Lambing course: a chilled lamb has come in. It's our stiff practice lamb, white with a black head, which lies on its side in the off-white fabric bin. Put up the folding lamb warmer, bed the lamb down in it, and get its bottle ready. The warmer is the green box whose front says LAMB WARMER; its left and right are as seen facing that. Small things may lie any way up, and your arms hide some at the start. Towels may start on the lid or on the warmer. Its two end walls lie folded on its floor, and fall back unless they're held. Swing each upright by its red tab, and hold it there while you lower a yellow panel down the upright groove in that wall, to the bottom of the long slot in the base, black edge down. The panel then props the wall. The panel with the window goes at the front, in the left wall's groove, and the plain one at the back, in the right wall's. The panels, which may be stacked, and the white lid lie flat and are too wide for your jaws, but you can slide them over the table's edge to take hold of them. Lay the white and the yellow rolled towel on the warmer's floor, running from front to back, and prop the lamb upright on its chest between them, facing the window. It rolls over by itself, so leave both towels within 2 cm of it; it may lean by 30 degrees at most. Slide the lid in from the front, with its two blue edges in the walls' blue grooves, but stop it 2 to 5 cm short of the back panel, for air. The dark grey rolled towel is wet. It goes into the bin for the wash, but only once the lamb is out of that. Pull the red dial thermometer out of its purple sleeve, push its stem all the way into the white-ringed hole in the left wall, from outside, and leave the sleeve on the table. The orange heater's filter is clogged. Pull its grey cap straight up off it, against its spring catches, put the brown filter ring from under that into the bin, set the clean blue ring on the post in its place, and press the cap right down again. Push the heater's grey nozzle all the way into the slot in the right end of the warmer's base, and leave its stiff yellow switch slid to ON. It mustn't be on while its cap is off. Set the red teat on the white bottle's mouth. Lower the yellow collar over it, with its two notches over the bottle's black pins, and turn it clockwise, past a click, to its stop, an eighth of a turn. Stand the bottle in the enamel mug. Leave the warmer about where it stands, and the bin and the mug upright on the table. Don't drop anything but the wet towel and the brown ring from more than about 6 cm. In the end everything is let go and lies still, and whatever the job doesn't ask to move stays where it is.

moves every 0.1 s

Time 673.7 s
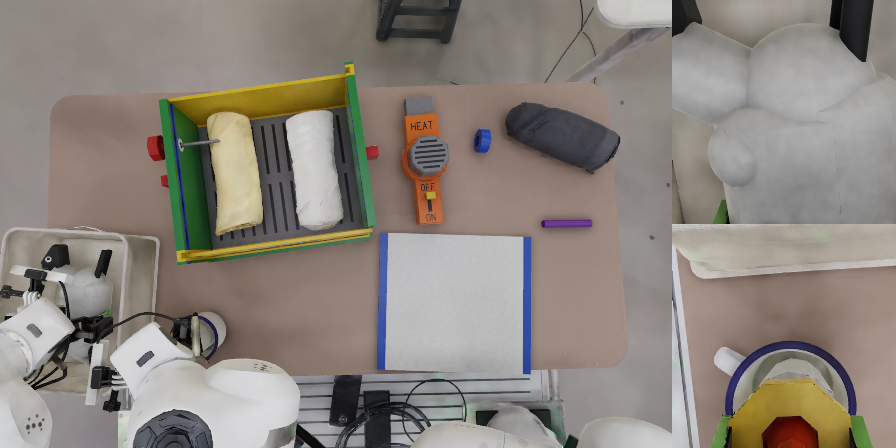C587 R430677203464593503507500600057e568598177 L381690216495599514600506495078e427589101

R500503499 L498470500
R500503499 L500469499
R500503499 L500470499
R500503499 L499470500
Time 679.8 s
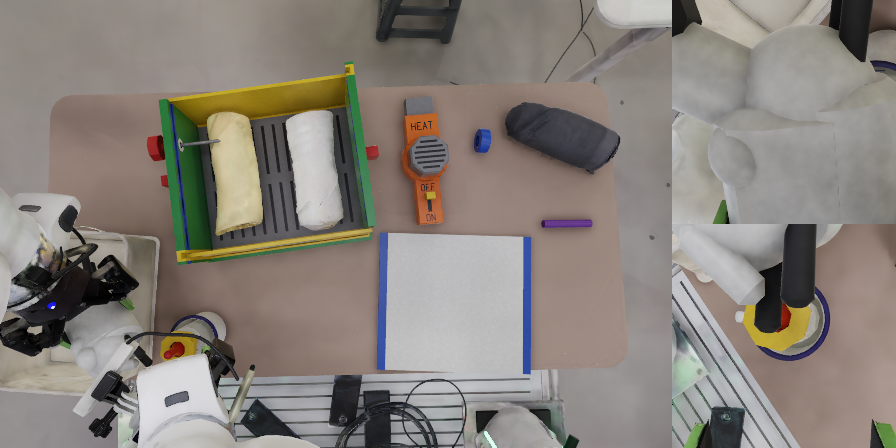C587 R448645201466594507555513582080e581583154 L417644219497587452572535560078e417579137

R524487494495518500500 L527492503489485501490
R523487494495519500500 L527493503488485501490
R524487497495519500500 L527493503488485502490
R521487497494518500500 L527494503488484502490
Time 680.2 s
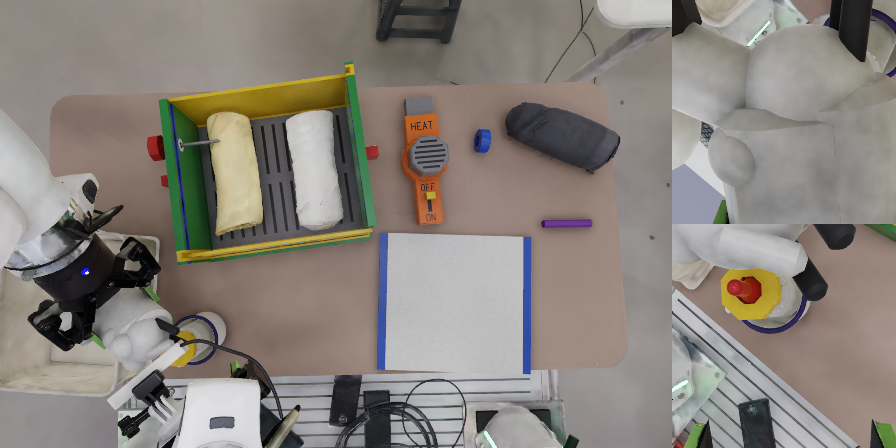C587 R457639199469595509576519563080e585581140 L428642221507578438556548568078e406579149

R521486498494518500500 L528494503489484501490
R520486499495518499500 L527495502489485501490
R519485498495519499500 L527495502488485501490
R517484499495519500500 L528496502488485501490
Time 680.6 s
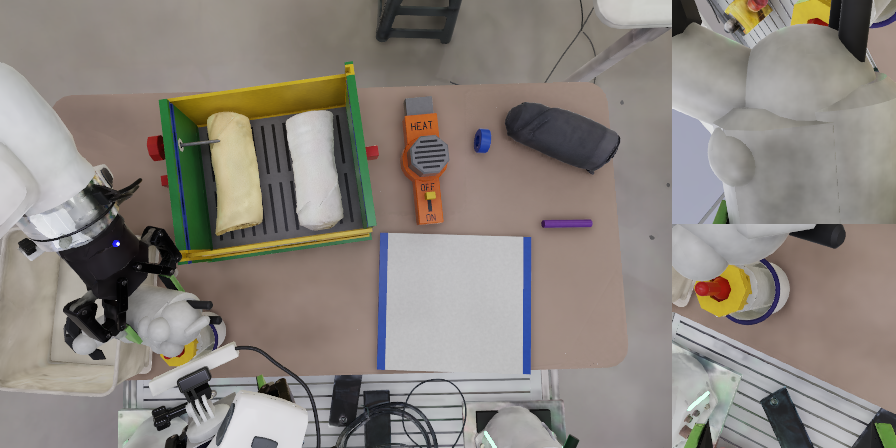C587 R464632199472595510590523537080e586580132 L438641222521568429538561570078e396581159

R517483501495518500500 L528496502488484501490
R515483502495518500500e504500496 L528497503489485502490
R513483502494518500500e503499501 L528497503489485502490
R510482505494518500495 L528499503489485501490
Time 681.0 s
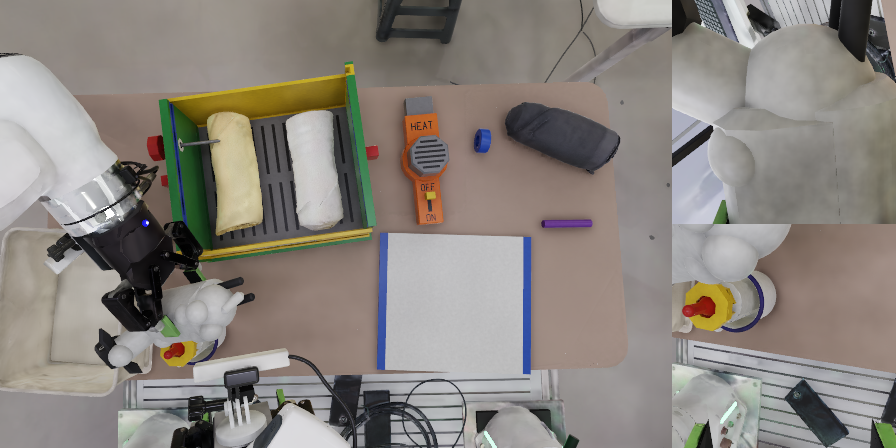C587 R470625200474596510596525510079e587580130 L450641223535557426520573565078e391583165

R509481506495519500495 L527499503489484501490
R506479508495519500494 L527499502489484501490
R504479508495518499500 L529499503489484501490
R501478511494518499500 L528501503489484501490
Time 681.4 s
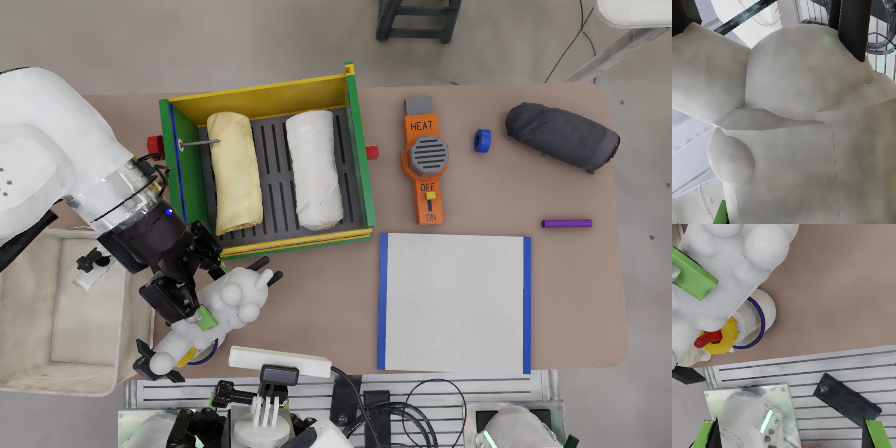C587 R473616204477597510595524480073e586580135 L461642225551546427503583555078e390584166

R500478512494518500500 L528502503489484501490
R498483512495518500495 L528501502489484502490
R498489510495517499495 L527500502490485502490
R497495506497510499500 L516499501494491500490
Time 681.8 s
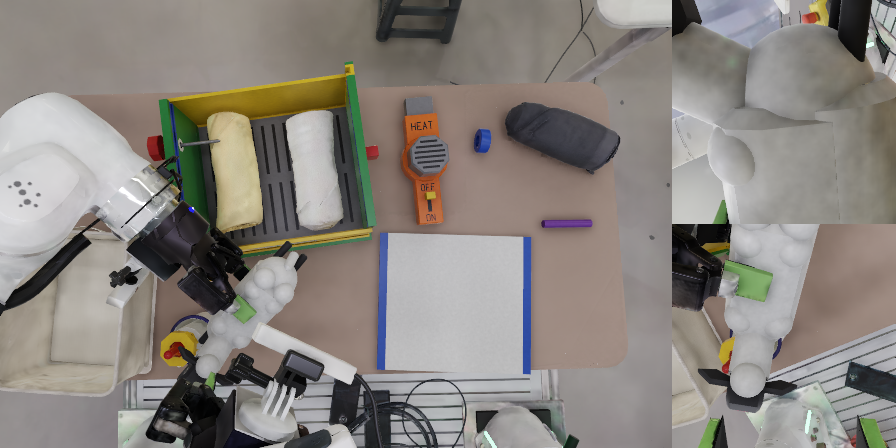C587 R472609209480598508587522456068e585581146 L471643226564538433490590541078e392583164

R497505504498505500500 L510499501496495499490
R497513501499504500500 L507498502497495500490
R496516501500503500500 L509498502497495500490e506498496
R496512502500502500500 L508498500498496500490
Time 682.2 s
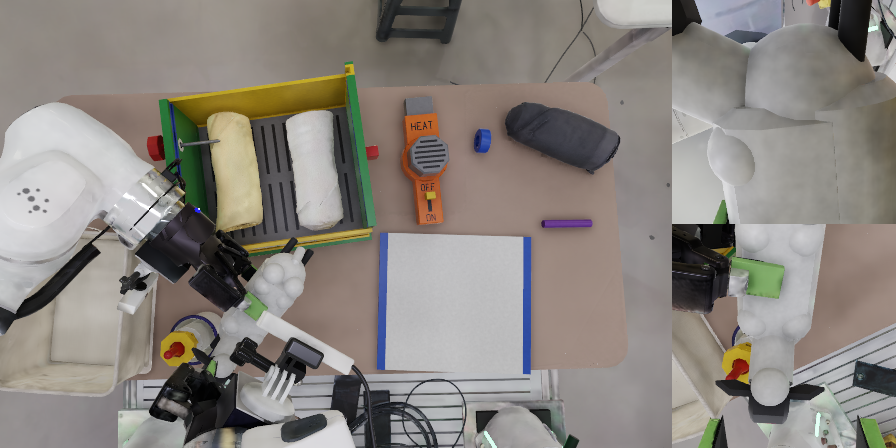C587 R471613210480598507585521451068e585581148 L475643227568535436487592536078e394582162

R498508502 L507498500498497499490
R498508501499502500500 L505498501498497499490
R497508502 L504499501498497499490
R497509502500502500500 L505498501498497500490
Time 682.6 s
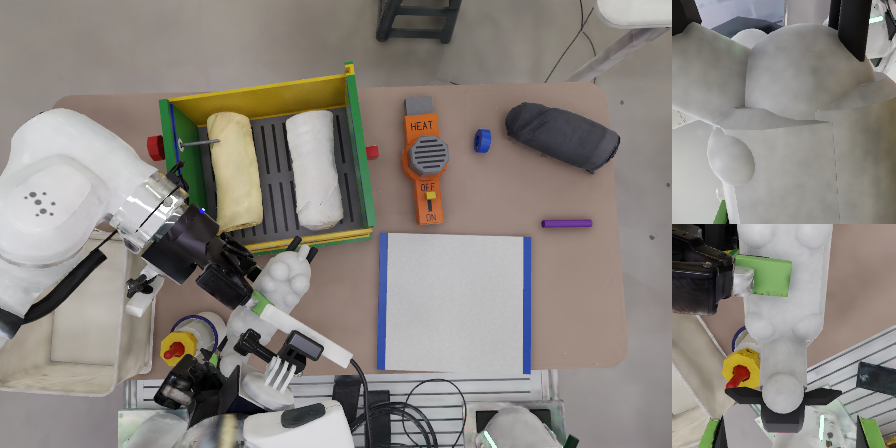C587 R471616211480598507583520448068e585581149 L476644227571533438485593533078e395582162

R497508501 L505498501498497500490
R498506499 L503497500
R499502500 L502498500
L501498500
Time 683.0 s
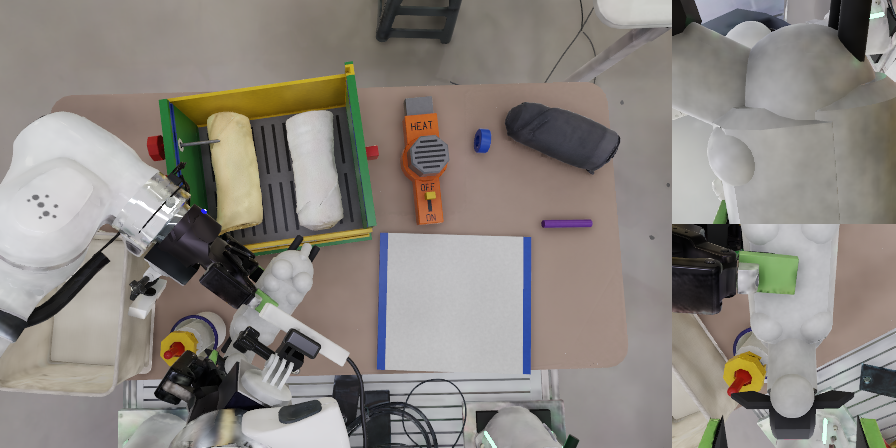C587 R470618211481598508583520448068e585581149 L477644227572533439484594531078e395581161

L501497500
L501497500
L501497500
hold
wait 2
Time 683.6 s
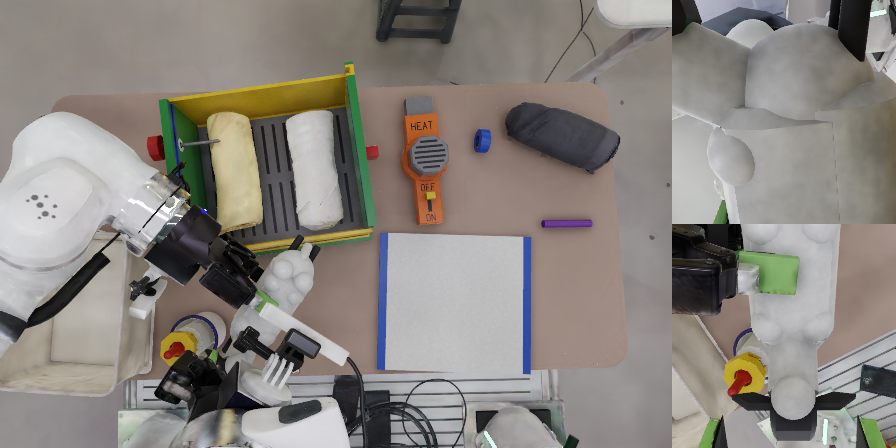C587 R470618211481598508583520448068e584582149 L478643227572532439484594531078e395581161

hold
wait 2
R498512502499499499500
R496523503499498498500
R494528505
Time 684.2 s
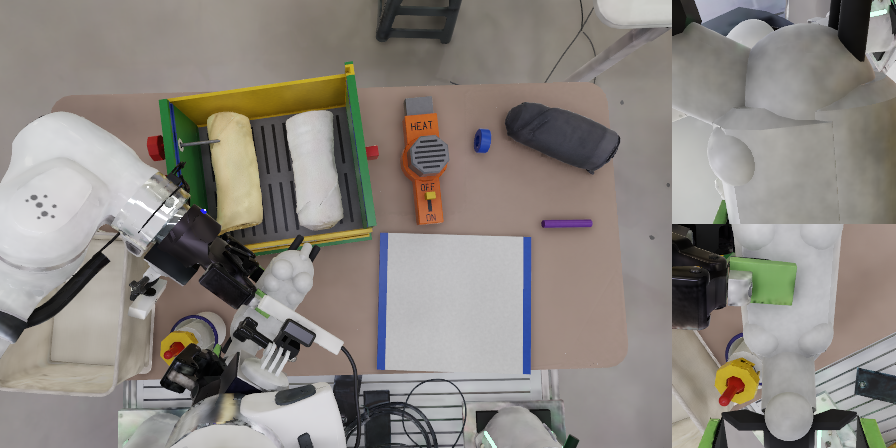C587 R469624212482598506584518449068e584582151 L478643227572532439485594531078e395581161

R495523504500498499500
R498512501
R497511500
R497512501
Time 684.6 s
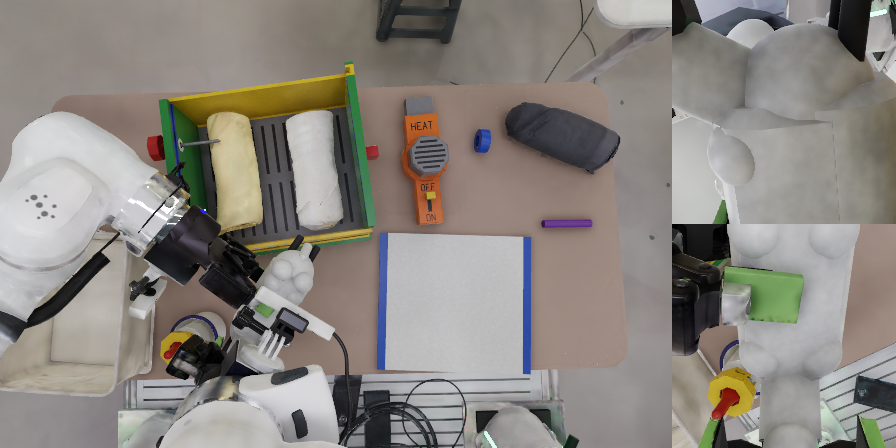C587 R468630212483598506585518450068e584582152 L478643227572532439485594531078e395581161

R497514501
R498508501
R498505501
R498506501
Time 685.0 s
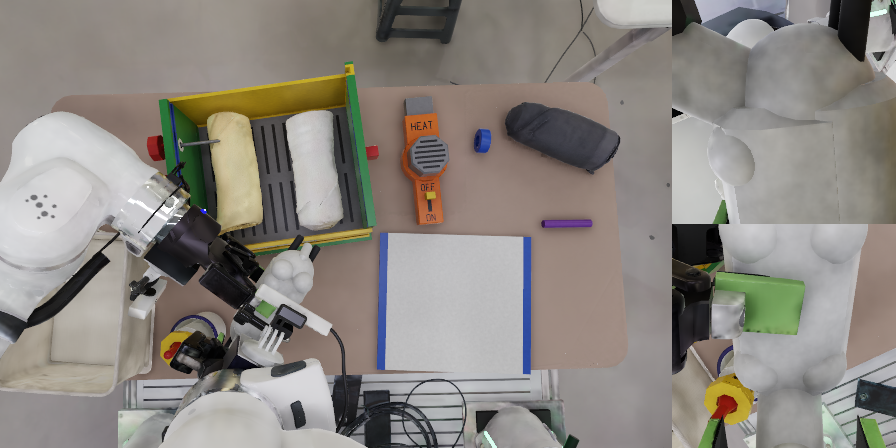C587 R467633213483598506585518450068e584582152 L478643227572532439485594531078e395581161

R498508501
R498508501
R498507500
R498507500
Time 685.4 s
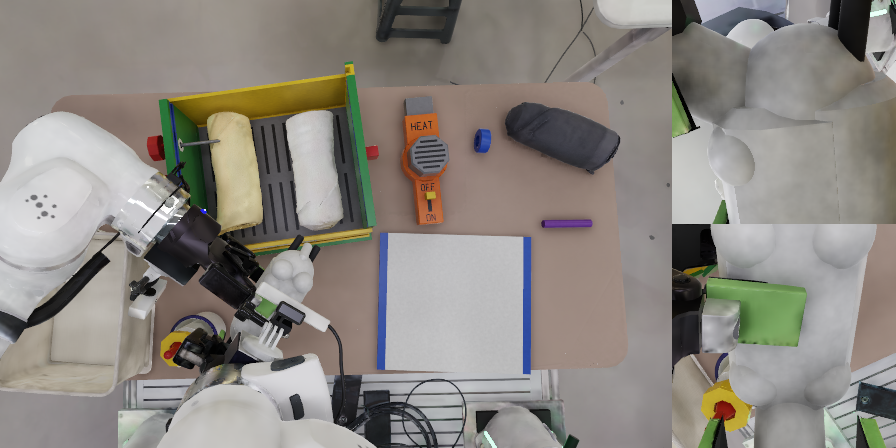C587 R467637213483598506585518450068e584582153 L478643227572532439485594531078e395581161

R499504500500501500460
R500501501500501500460
R500500501500500500460
R500500501500500500460
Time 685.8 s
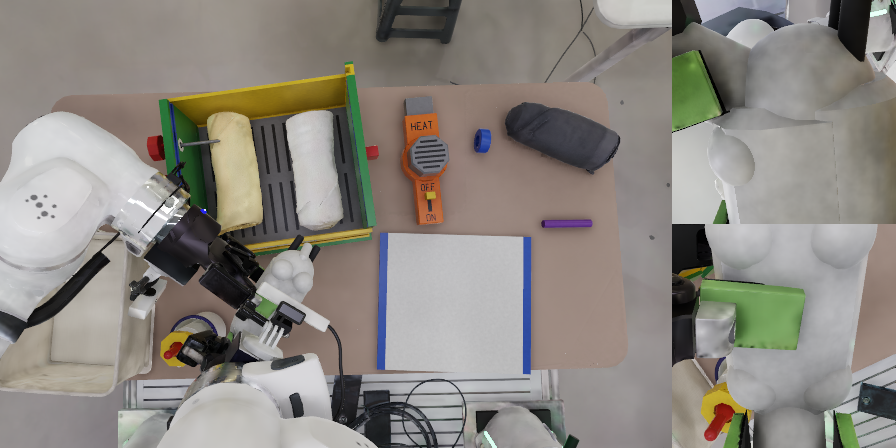C587 R466637213483598506584518449041e584582153 L478643227572532439485594531078e395581161

R500500501500500500460
R500500500500500500463
R500500500500500500464
R500500500500500500464
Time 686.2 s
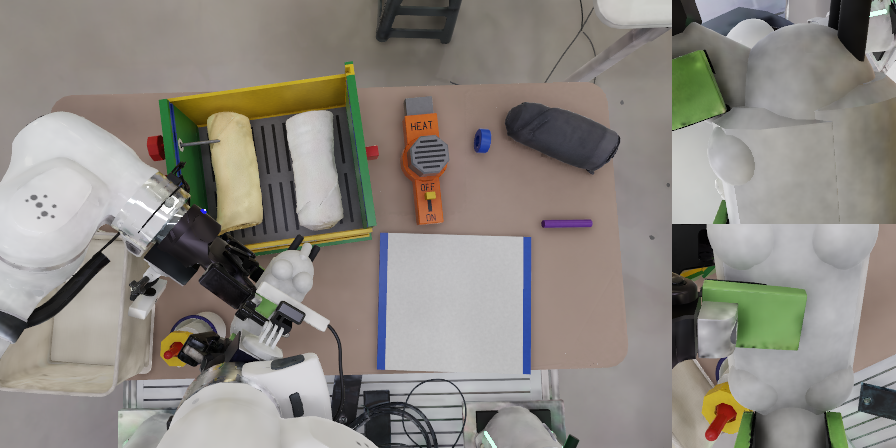C587 R466637213483598506584518449037e584582153 L478643227572532439485594531078e395581161

hold
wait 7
L500500500500500500514
L500500500500500500508
L500500500500500500508
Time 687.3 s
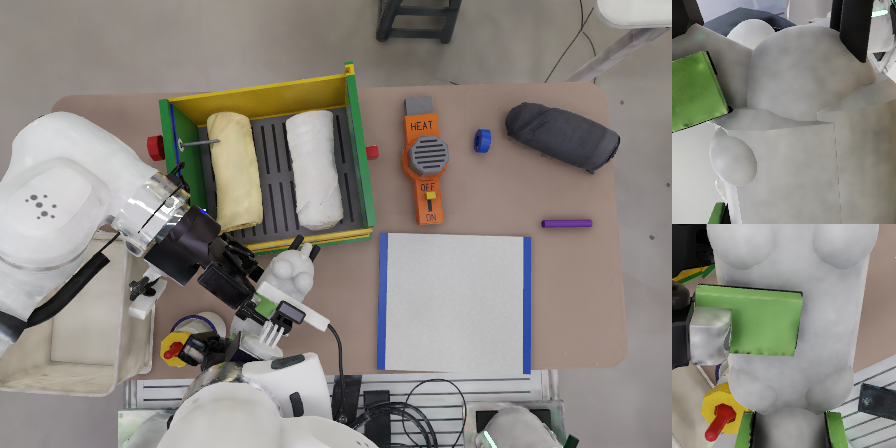C587 R466637213483598506584518449037e584582153 L478643227572532439485594531085e395581161

hold
hold
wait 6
L489496509
L478491518
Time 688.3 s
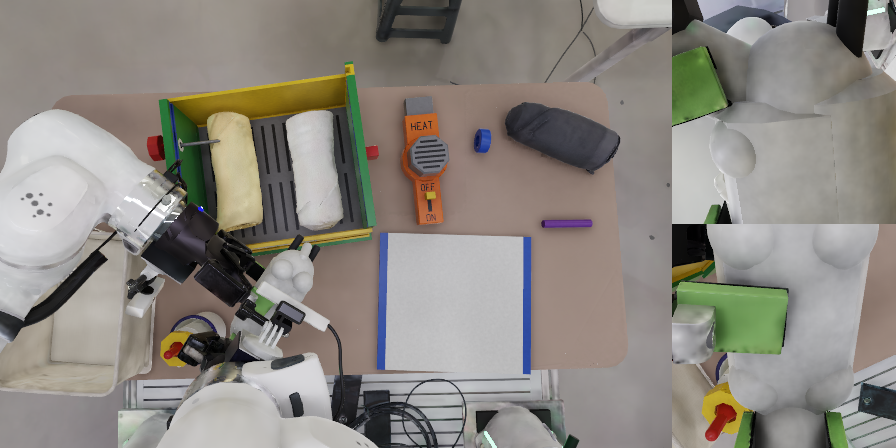C587 R466637213483598506584518449037e584582153 L475642229573533440484593532086e394582162

L470487524
L480491515
L483493512505506499500
L479492513510511498500
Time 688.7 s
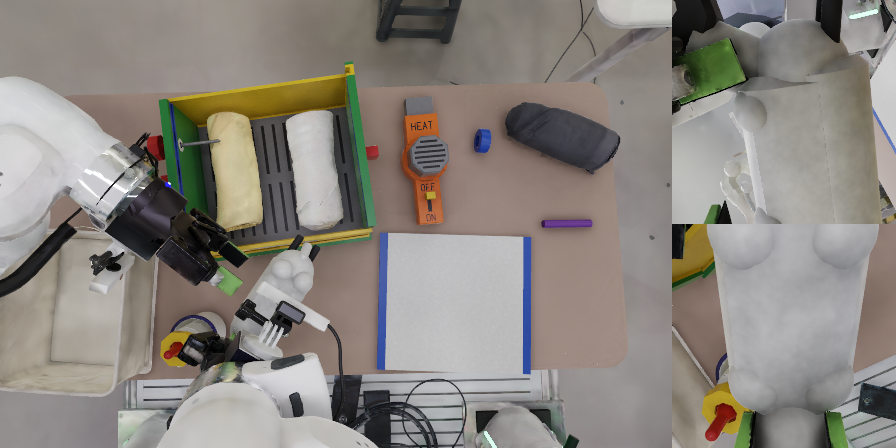C587 R466637213483598506584518449037e584582153 L466638236570535438487592537086e389585167

L476491514512514497500
L480495508511515496500
R512502508501495501490 L490500501510513497500
R525505516501490501490 L493498501509511498500
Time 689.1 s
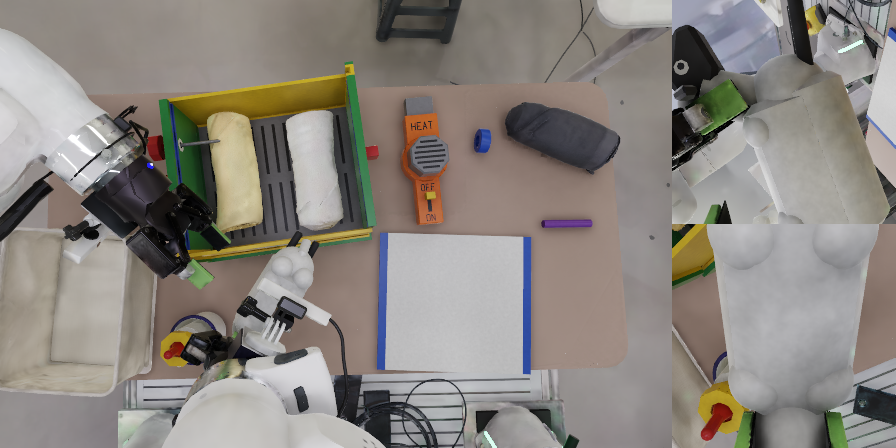C587 R469638215482598506587519454037e585582151 L460636239560542432500585553086e384589175

R533507522501489501490 L490498503508510498500
R518505511500494501490 L493500502504506499500
R513504514500493501490 L495500502505506499500
R517505521501489501490 L493500501508509498500
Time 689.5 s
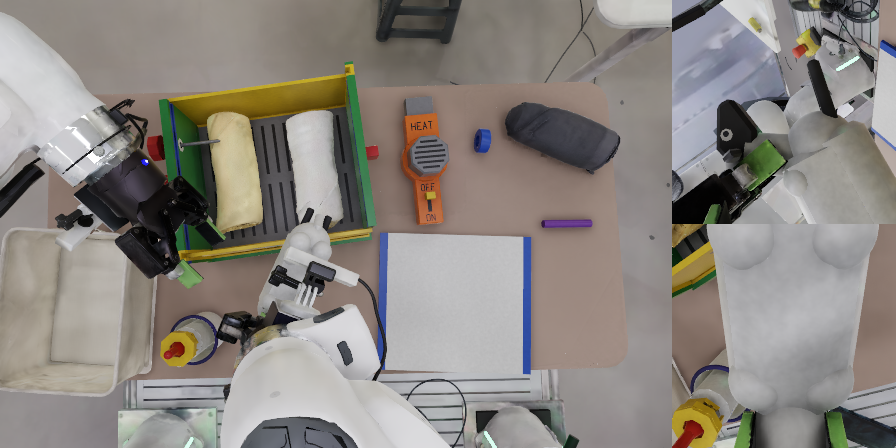C587 R478639222480598504592520466037e586581146 L457636240554547430508580560086e384590177

R522506528500488501490 L491499502509510498500
R514507529500488501490 L491498503508510498500
R506506530500487501490 L490500503508510497500
R505505532500489501490 L491499503508510498500
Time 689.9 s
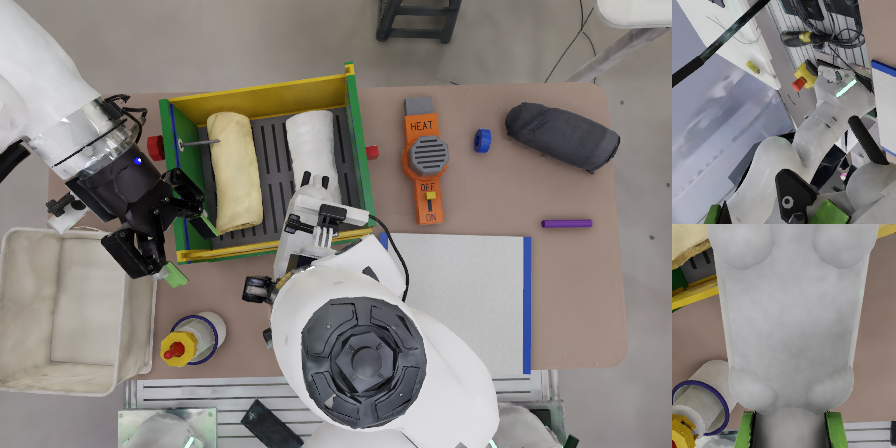C587 R483642235478597501596522484037e587582154 L453635240545555430520571568086e384592179

R501504534500489501490 L491499503507509498500
R495503532501489501490 L491499502508510498500
R492503534501489501490 L491499503508510498500
R497503522500493500490 L494499502505506499500
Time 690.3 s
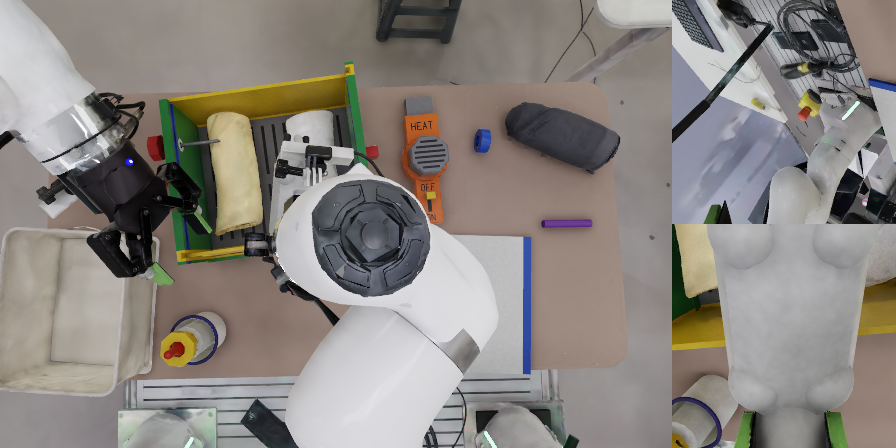C587 R482644248476597498597524499037e587587170 L450634241538561431530562572086e385592180

R494501520500494500490 L495500502505506499500
R491501524501491500490 L492501502506508498500
R489505536500489500490 L490499502508510498500
R494506525499494500490 L494498501505506499500e505498499
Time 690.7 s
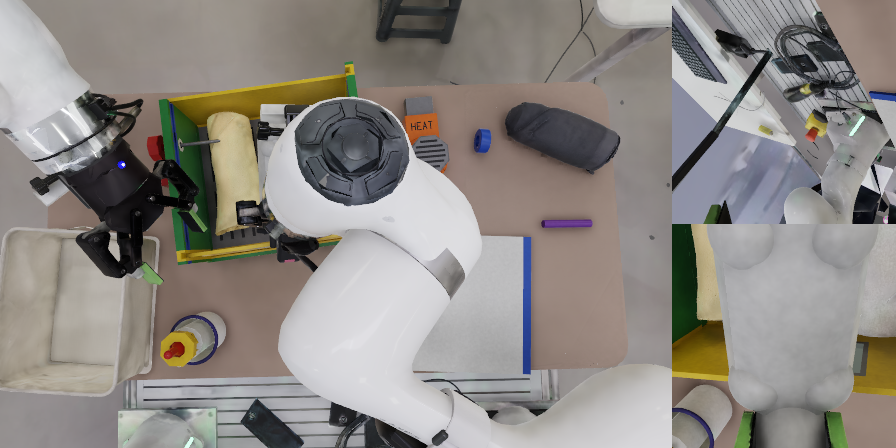C587 R478646259475597495596525511037e584596183 L447634242533567433539555574086e385592180

R493507518500496499490 L494500502505506499500e506497498
R491512517500494497490 L492500502508509498500
R489520525499493497490 L491499503508510498500
R490526520497497497490 L491498502508509498500
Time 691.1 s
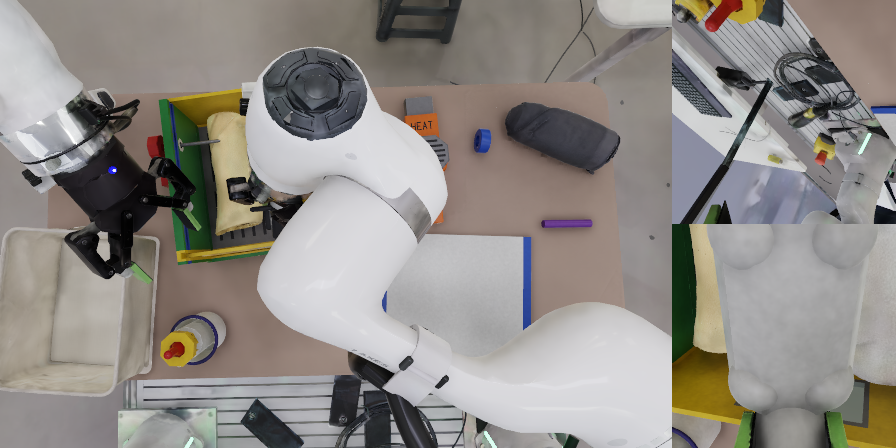C587 R475652267478597492596523518037e577605191 L445633243527573437549546574086e387591178

R494519507498500497490 L492500502506508498500
R495515500499500496490 L492500502506507499500
R496517503499500497490 L494500501505505499500
R497515504 L496500501503504499500
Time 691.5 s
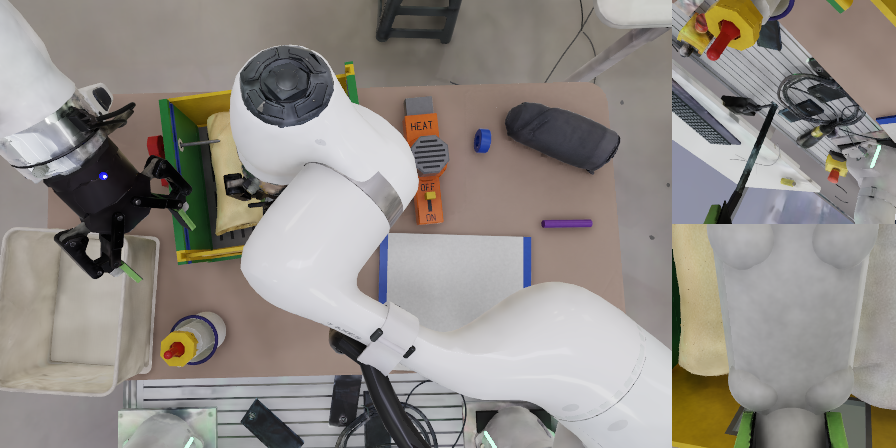C587 R473659268482598490596520518037e572611194 L443633243523577440557539573086e388589176

R499506502 L493501502506507498500
L491501502508509498500
L491499502509509499500
L491499501507508498500
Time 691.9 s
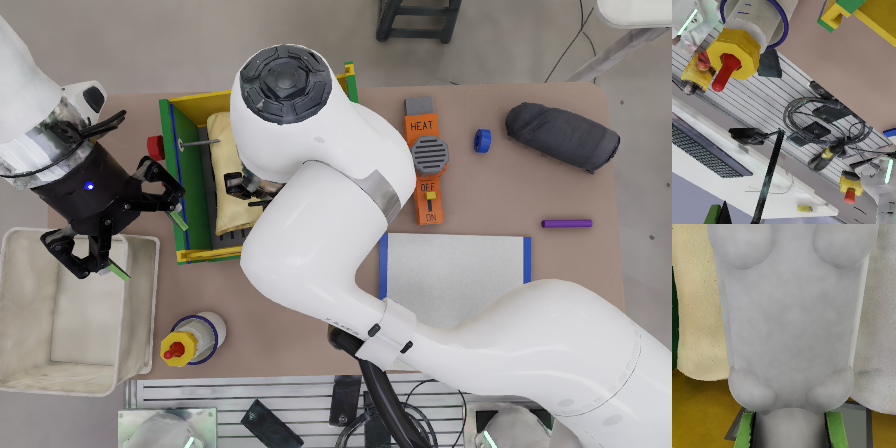C587 R473660268482598490596520518037e571612195 L440632244519582446566530569086e389587173

L492501503507508498500
L491501503507508498500
L493500501506507499500
L498500500503503500500
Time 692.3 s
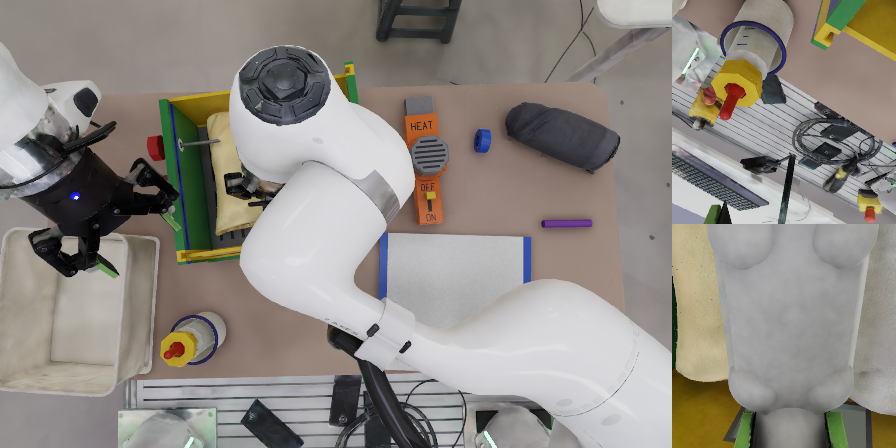C587 R473660268482598490597519517037e571612195 L437631245515586452573523564086e391585169

L499503501
L499502501
hold
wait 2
R499515500498500497490
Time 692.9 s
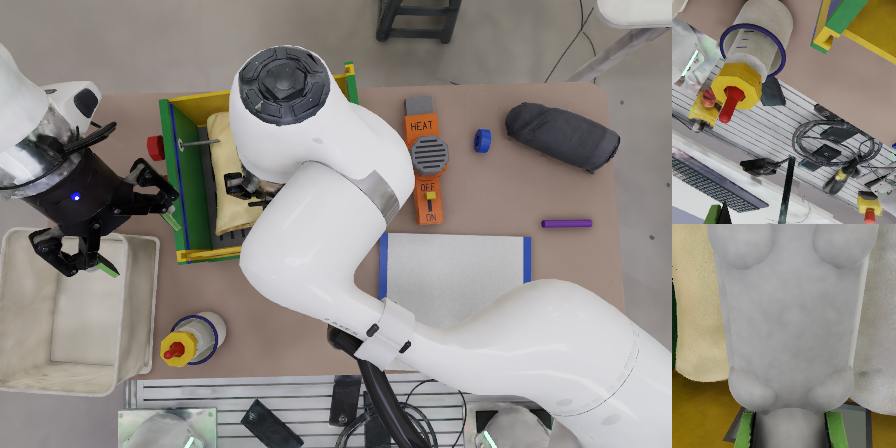C587 R473660268483598490597519517037e571613195 L437632245516586452573522564086e391585169

R498530501497500496490
R496532502497500496490
R497525503498501497490
R500518501498501497490
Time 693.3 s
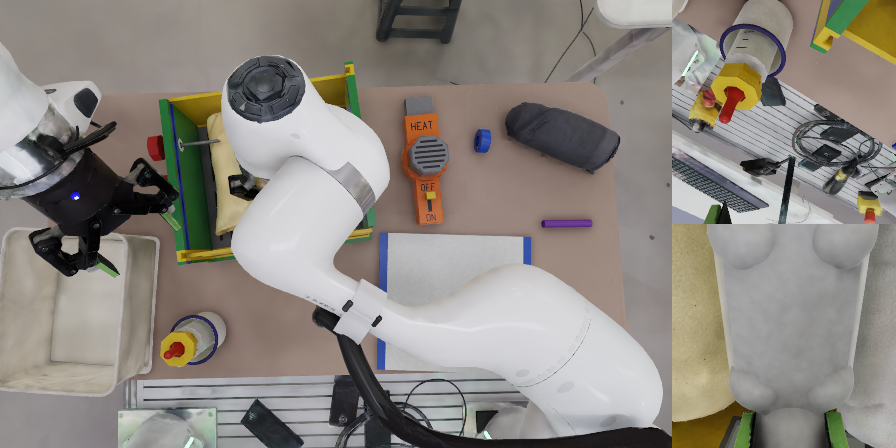C587 R472672268488598486598514516037e567619197 L437632245516587452573522564086e391585169

R499520500
R499519501499500498490
R500513501e495507502
R499510500499500499490
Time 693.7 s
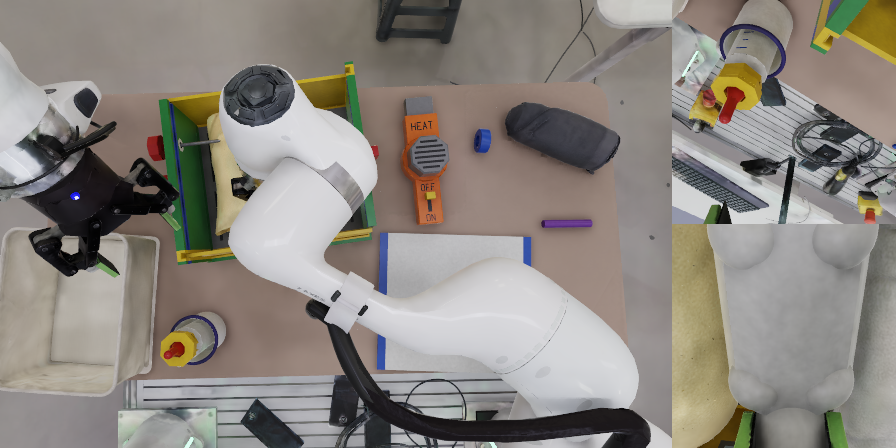C587 R471680268491598484598511516037e565622198 L437632245516587452573522564086e391585169

R499510501499500499490
R500508501
R500504500
R501503500
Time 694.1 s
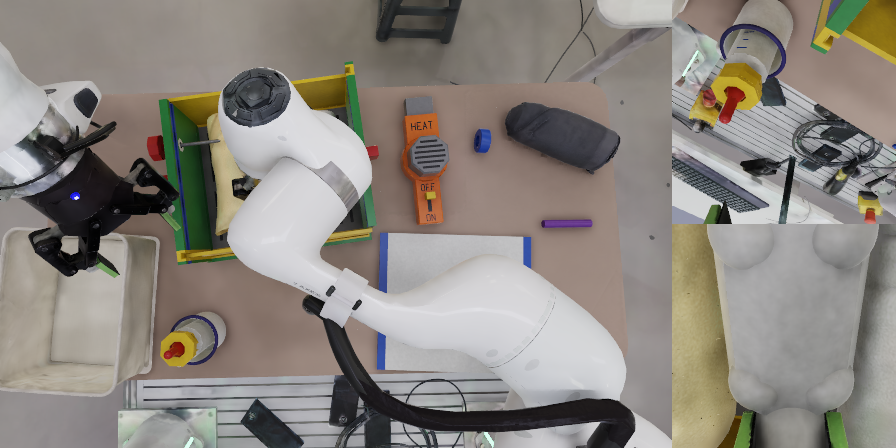C587 R471683268492598483598511516037e564624199 L437632245516586452573522564086e391585169

R501505501
R501508500
R500506500
R500504500
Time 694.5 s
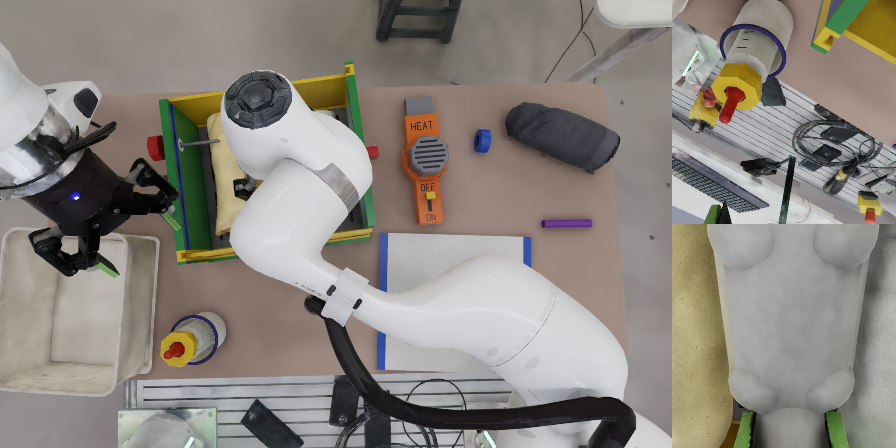C587 R471684268492598484598511516037e564623199 L437632245516586452573522564086e391585169

R500504500
R500504500
R500504500
R500504500
R500504500
R500504500
R500504500
R500504500
R500504500
R500504500
R500504500
R500504500
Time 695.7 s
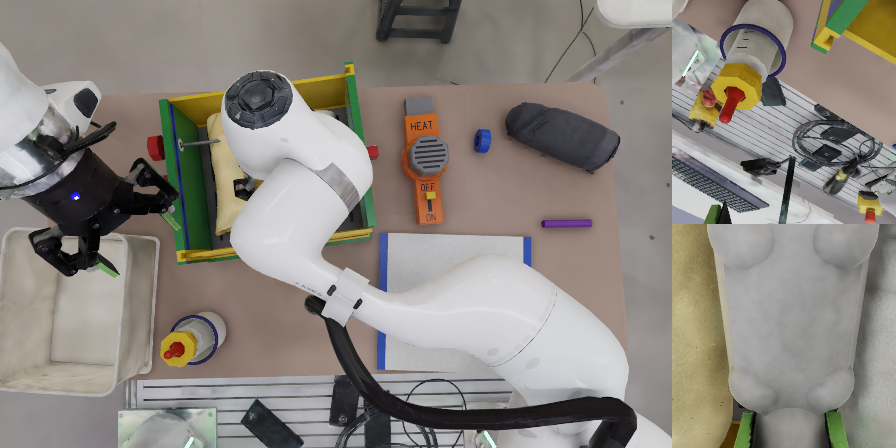C587 R471684268492598484598511516037e565623199 L437632245516586452573522564086e391585169

R500504500499500500519
R500504500499500500519
R500504500499500500519
R500501500500500500512
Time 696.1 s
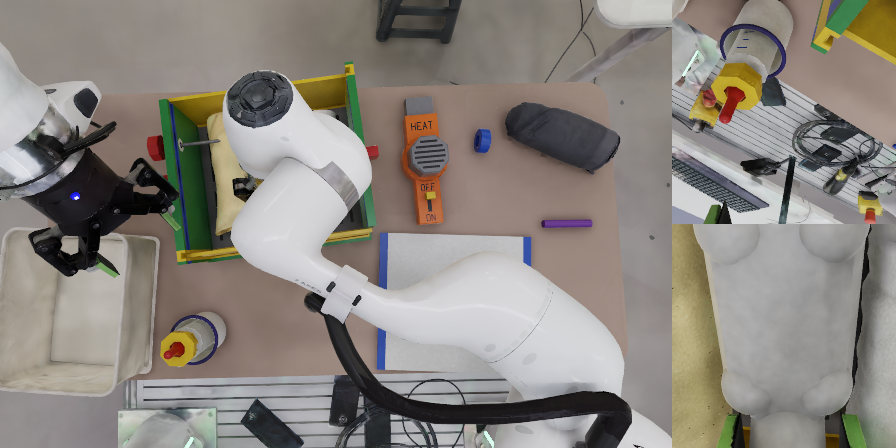C587 R471685269492598483598511515054e564624199 L437632245516586452573522564086e391585169

R501498500
R501499500
R501500500
hold
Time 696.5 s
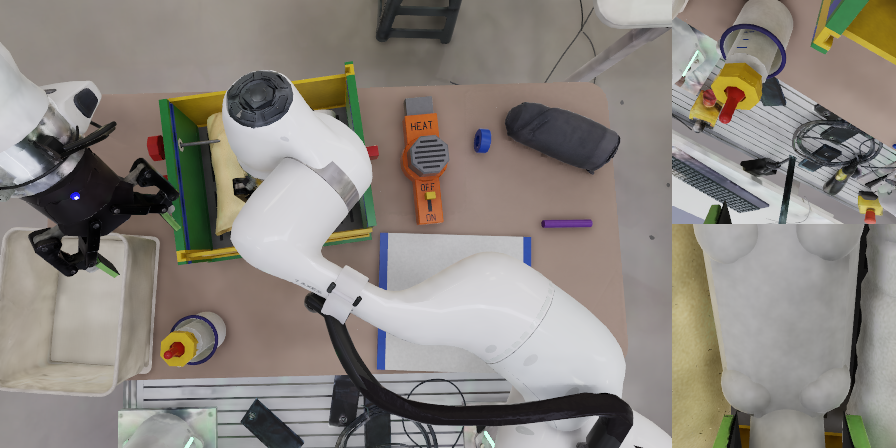C587 R471685269492598483598511515055e564624199 L437632245516586452573522564086e391585169

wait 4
R501485503500500502500
R502470506499500504500
R503460507499500505500
R501477504
